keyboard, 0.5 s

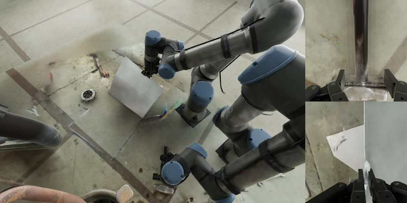R -20 747 648, -6 100 7, -70 1 -71, 9. L 71 879 51, 0 100 0, 100 0 -9, 60. Camera 941, 0 86 52, 100 0 0

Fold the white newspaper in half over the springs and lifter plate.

R> d27 f91 w35 k2 e1 l2 x9
